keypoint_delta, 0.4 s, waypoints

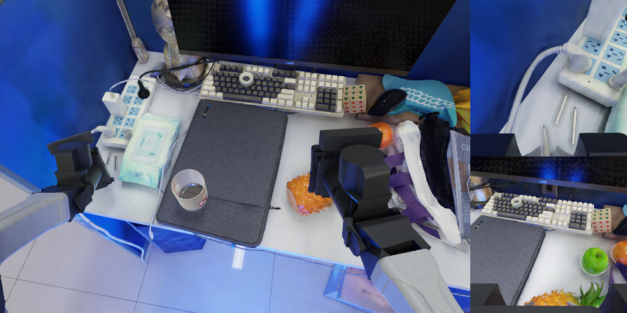R 170 576 279, -5 52 85, 100 0 6, 39. L -383 742 351, -26 66 71, 93 -1 35, 18. Camera 763, -2 88 48, 100 2 0

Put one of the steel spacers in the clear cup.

R500500500496500500504500500 L499512502505506496497505492
